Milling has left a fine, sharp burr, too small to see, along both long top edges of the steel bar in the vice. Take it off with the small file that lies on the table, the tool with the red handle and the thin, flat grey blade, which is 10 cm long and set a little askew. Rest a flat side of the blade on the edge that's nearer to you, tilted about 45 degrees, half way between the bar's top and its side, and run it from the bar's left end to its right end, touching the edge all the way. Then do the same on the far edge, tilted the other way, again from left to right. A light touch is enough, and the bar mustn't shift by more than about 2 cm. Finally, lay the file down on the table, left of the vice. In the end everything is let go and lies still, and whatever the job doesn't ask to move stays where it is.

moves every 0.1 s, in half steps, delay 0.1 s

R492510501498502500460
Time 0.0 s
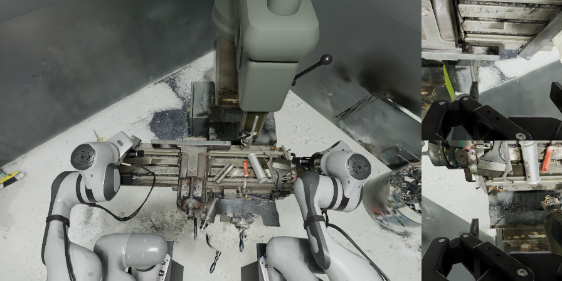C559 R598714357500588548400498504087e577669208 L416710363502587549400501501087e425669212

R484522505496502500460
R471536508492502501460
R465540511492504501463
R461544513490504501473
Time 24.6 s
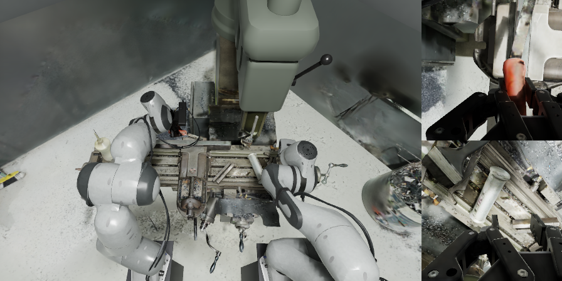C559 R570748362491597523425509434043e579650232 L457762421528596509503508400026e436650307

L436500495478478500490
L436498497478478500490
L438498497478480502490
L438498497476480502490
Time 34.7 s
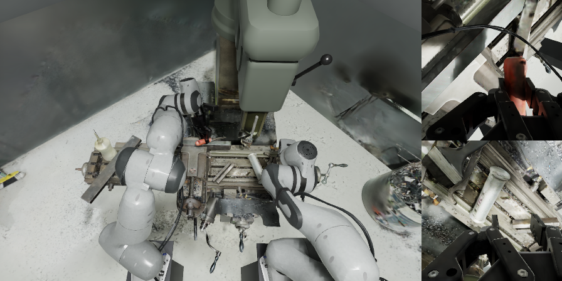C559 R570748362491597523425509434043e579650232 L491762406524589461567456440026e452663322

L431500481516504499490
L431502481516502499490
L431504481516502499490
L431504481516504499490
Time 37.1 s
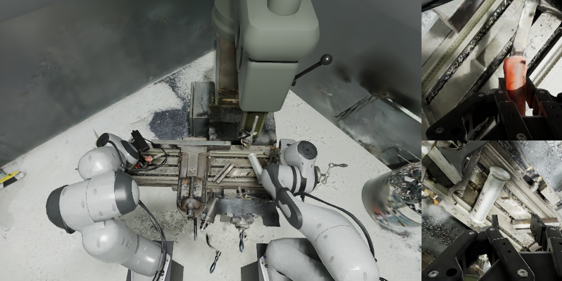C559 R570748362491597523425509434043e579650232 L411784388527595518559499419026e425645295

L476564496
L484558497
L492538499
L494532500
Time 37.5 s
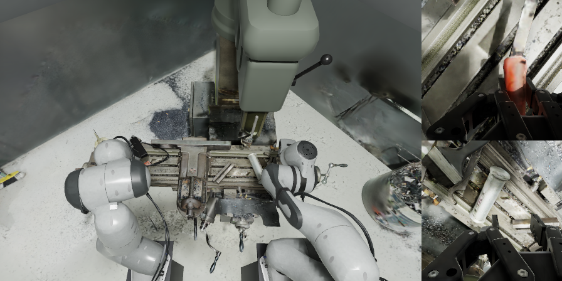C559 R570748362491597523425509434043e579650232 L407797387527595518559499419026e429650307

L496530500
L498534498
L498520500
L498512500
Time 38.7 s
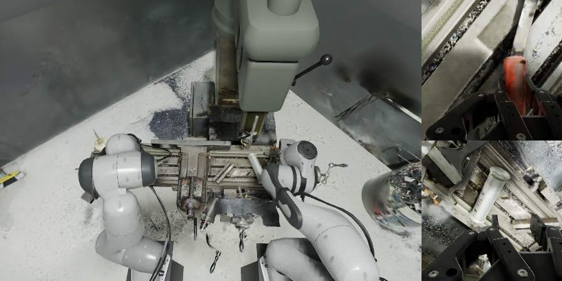C559 R570748362491597523425509434043e579650232 L406808387527595518558499419026e432656318

hold
hold
L498500496
L498500496
hold
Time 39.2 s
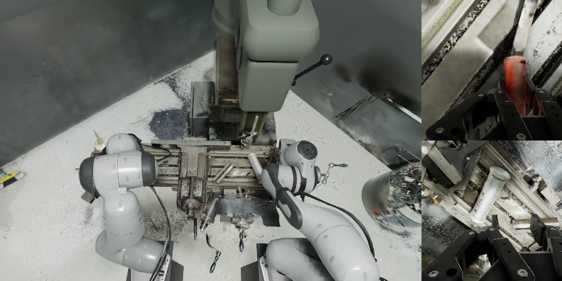C559 R570748362491597523425509434043e579650232 L406808387527595518558499419026e432656318

hold
hold
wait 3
L500500500500500500517
L500500500500500500517
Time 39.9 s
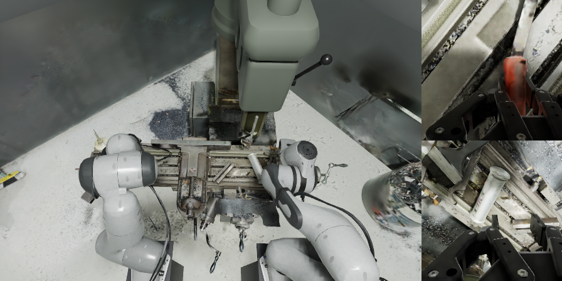C559 R570748362491597523425509434043e579650232 L406808387527595518558500419026e432656318

L500498500500500500517
L500500500500500500511
hold
hold
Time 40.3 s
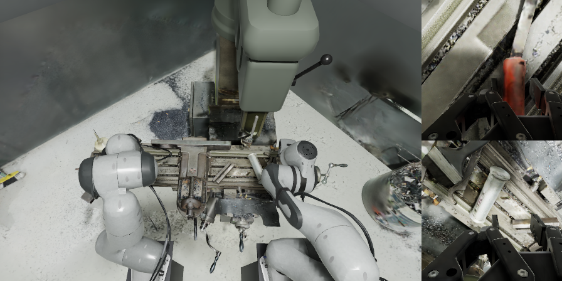C559 R570748362491597523425509434043e579650232 L406808387527595519558500419043e432656318

L500488500
L500476500
L498448498
L496434494
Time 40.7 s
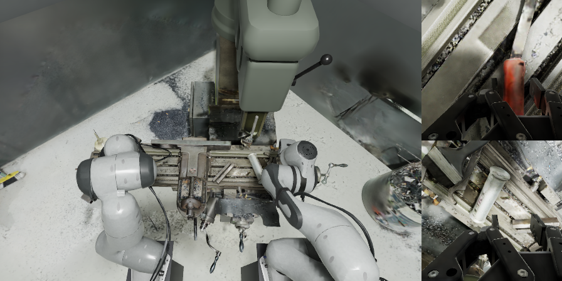C559 R570748362491597523425509434043e579650232 L406804387526595519558500419044e431654314

L497420492
L495418490
L495430492
L495444492
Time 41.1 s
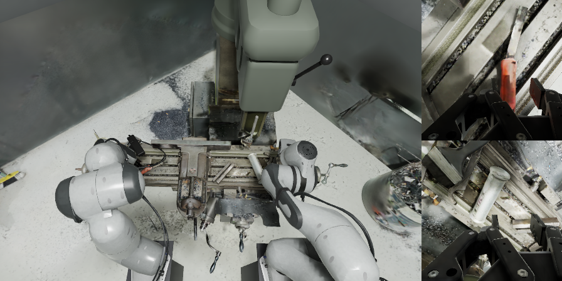C559 R570748362491597523425509434043e579650232 L405788386527594519558500419044e426647300

L498476494
L502494496
L502506498
hold
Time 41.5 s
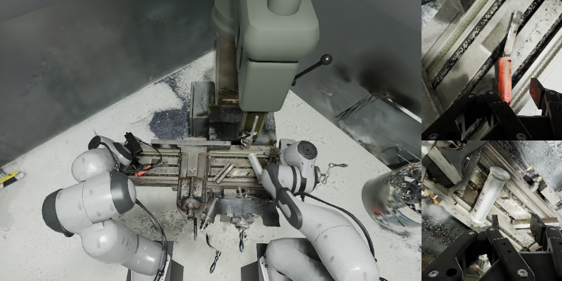C559 R570748362491597523425509434043e579650232 L405783385527595519558500419044e422645293

hold
hold
hold
hold
hold
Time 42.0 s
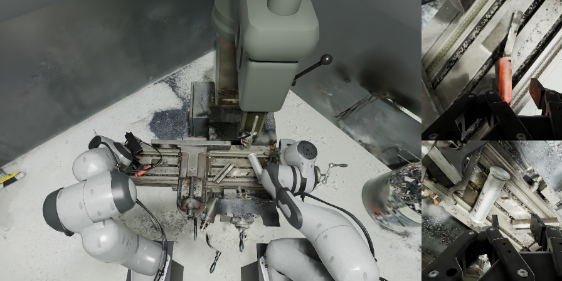C559 R570748362491597523425509434043e579650232 L405783386527595519558500419044e423645293

hold
hold
hold
hold
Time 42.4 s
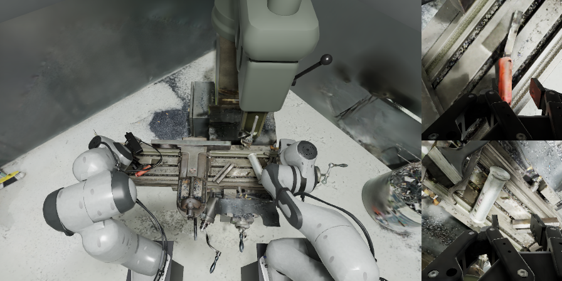C559 R570748362491597523425509434043e579650232 L405783386527595519558500419044e423645293

hold
hold
hold
hold
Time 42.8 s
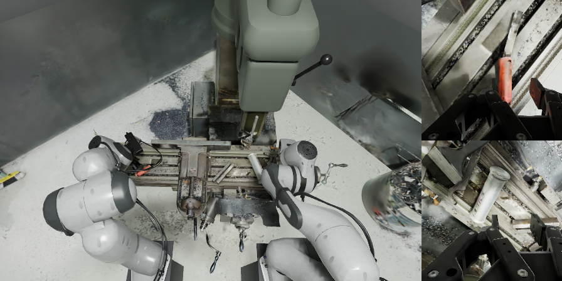C559 R570748362491597523425509434043e579650232 L405783386527595519558500419044e423645293

hold
hold
hold
hold
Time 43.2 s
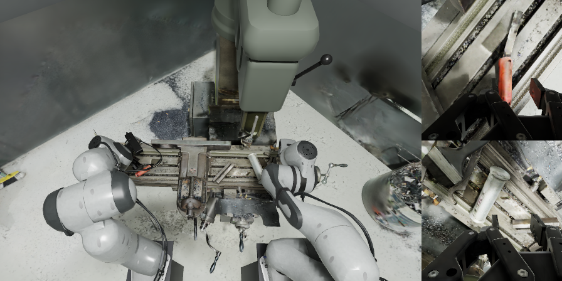C559 R570748362491597523425509434043e579650232 L405783386527595519558500419044e423645293

done
